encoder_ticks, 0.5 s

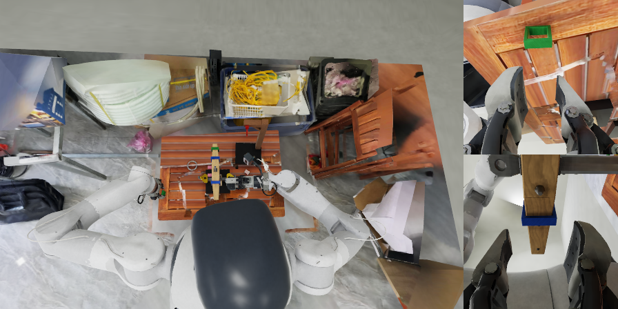R joints -64 -40 27 -101 44 -12 44, 294 26 232, -4 100 -4, 2 -4 -100, 55. L joints 42 -13 -2 -111 -110 46 27, 266 345 89, -1 -11 -99, 99 -16 1, 28. Camera 73 3 1325, 30 1 -95, 4 -100 0
1320,1593,2358,894,2553,1915,2551,55,2529,1902,2028,784,793,2576,2354,28

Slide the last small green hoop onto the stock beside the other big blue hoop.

1320,1593,2358,894,2553,1915,2551,56,2500,1872,2086,790,794,2553,2415,28
